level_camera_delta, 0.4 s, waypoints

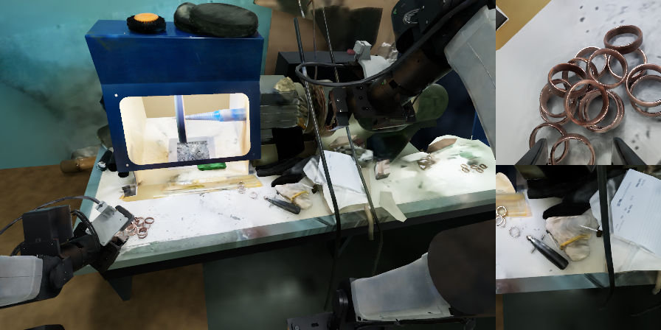R 225 246 402, -9 88 47, 99 1 17, 98. L -277 550 316, 15 66 73, 85 29 -44, 36. Camera 569, 5 68 73, 100 -8 0

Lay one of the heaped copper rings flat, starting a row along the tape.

R500500500 L496500502499498500499
